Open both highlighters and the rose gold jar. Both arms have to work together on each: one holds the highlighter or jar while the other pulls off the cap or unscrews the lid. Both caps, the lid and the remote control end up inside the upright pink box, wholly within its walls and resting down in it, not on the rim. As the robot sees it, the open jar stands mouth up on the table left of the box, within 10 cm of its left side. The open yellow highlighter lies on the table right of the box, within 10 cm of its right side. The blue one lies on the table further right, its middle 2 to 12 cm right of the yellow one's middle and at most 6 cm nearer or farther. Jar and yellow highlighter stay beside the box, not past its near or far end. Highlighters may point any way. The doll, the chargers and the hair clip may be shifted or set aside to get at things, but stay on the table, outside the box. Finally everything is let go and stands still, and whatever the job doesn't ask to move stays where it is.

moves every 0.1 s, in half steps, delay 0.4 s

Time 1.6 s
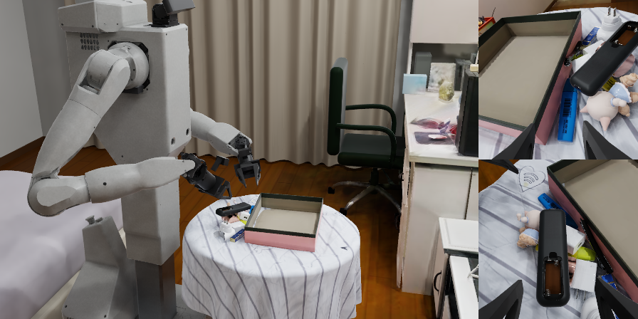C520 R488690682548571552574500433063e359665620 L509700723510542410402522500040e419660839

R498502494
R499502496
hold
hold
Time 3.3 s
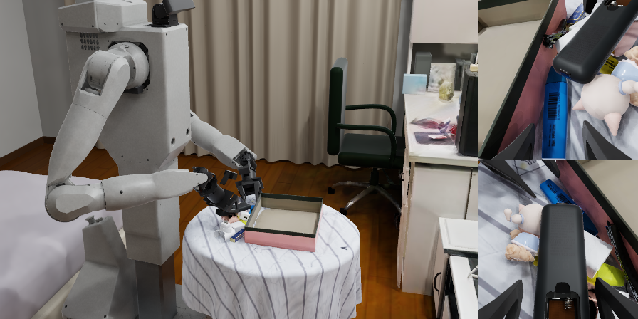C520 R495709690546573550574499433063e367672626 L512716715507543410403524504040e425667831

R504496505502500499460e498504511 L504498499500498500460
R498498507502500499460 L504498499500498500460
R500500500502500499460 L502498499500498500475
R497502499500500500460 L504498499500500500478
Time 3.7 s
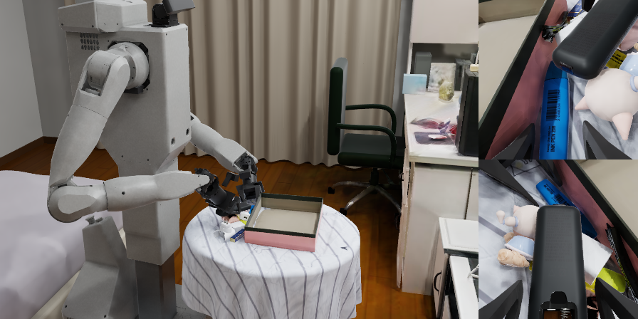C520 R496709692547573550574499433056e368673628 L512719714507543410403524503033e426668829

R499500498500500500460 L502500499500500500478
R497502499500500500460 L502500499500500500478
hold
hold
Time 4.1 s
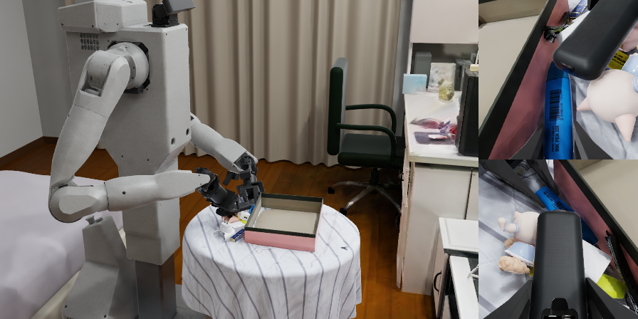C520 R496708692547572551574499433045e368673628 L513718714508543410403524503023e426668829

hold
hold
R500464500
R502426499
